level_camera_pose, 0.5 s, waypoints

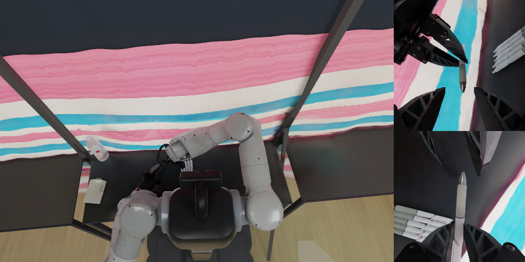R -142 1170 538, -20 96 22, -61 -30 73, 10. L -211 1174 491, 50 15 85, 22 93 -30, 39. Camera 1287, -2 85 52, 100 2 0
R464792384480596522439470573010 L447793373550515585522593470039

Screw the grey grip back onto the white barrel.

R465798382483598511414480546000 L428789366541527587549574454040
